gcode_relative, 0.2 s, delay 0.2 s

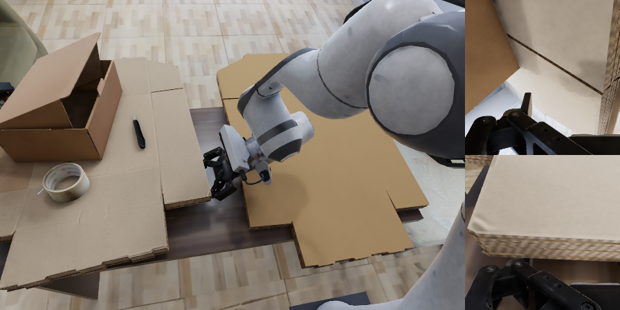R 413 -19 25, -14 83 -54, 99 9 -11, 88. L 796 518 10, 53 -63 -56, 2 68 -74, 87. Camera 78 5 718, 51 -17 -84, -17 -98 10

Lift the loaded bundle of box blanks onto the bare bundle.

T2 G91 G1 X0.9 Y-8.9 Z0.0 A-0.1 B0.3 C-0.7 S87.6
